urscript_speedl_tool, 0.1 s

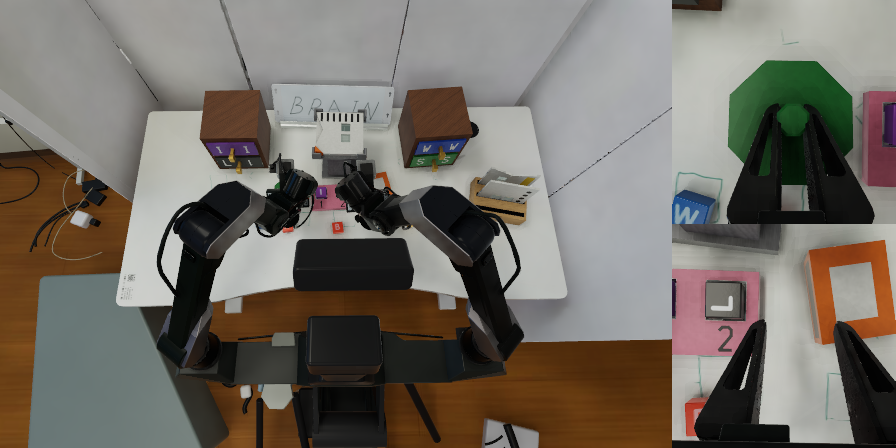R 75 906 390, -1 77 64, 100 -4 6, 46. L -133 926 408, -10 74 66, 100 7 7, 18. Camera 983, 0 95 32, 100 0 0

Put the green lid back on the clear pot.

speedl(in_tool([0.000, 0.000, 0.000, 0.00, 0.00, 0.00]), a=5) # right
rq_move(134) # right
speedl(in_tool([-0.027, -0.003, 0.007, -0.12, 0.13, -0.12]), a=5) # left
rq_move(255) # left
